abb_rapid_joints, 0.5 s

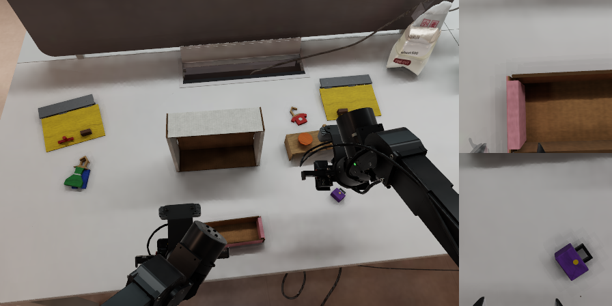R joints 8 114 98 -56 0 11, 445 -235 99, 27 5 -96, -4 -100 -6, 38. L joints -41 101 66 -30 -26 -35, 340 90 64, 54 6 -84, 0 -100 -7, 26. Camera 155 7 756, 50 -3 -87, -8 -100 0
T_ROB_R: MoveAbsJ [8.5,113.9,98.2,-56.4,-0.3,11.0], vmax, fine, tool0;
T_ROB_R: g_MoveTo 38.1;
T_ROB_L: MoveAbsJ [-40.7,101.1,65.8,-30.2,-26.1,-35.3], vmax, fine, tool0;
T_ROB_L: g_MoveTo 25.8;

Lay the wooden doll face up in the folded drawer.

T_ROB_R: MoveAbsJ [2.1,116.9,102.3,-48.2,0.8,5.6], vmax, fine, tool0;
T_ROB_R: g_MoveTo 41.7;
T_ROB_L: g_MoveTo 25.9;
